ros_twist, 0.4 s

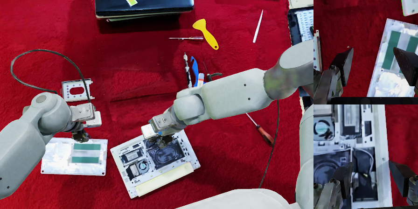R 294 -6 21, -6 43 -90, 99 10 -2, 53. L 380 176 98, -1 -14 -99, -99 12 0, 56. Camera 130 24 1329, 20 -6 -98, -30 -95 0

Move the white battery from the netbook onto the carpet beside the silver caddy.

right_twist: {linear: {x: 0.046, y: -0.014, z: 0.000}, angular: {x: -0.01, y: -0.02, z: -0.12}}
right_gripper: {position: 0.030}
left_twist: {linear: {x: -0.116, y: -0.009, z: 0.012}, angular: {x: -0.09, y: 0.01, z: 0.04}}
left_gripper: {position: 0.055}
